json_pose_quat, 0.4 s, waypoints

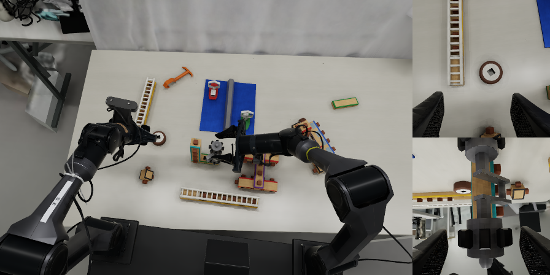R 286 18 132, 3 87 -50, -100 3 1, 67. L 289 266 190, 50 -5 -87, -11 -99 -1, 62. Camera -38 35 950, 39 3 -92, 11 -99 2
{"right": {"position": [0.286, 0.018, 0.132], "rotation": [0.358, -0.600, 0.624, 0.350], "gripper": 0.067}, "left": {"position": [0.289, 0.266, 0.190], "rotation": [0.011, 0.964, -0.052, 0.259], "gripper": 0.062}}

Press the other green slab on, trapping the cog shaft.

{"right": {"position": [0.298, -0.013, 0.185], "rotation": [0.398, -0.612, 0.599, 0.330], "gripper": 0.051}, "left": {"gripper": 0.063}}
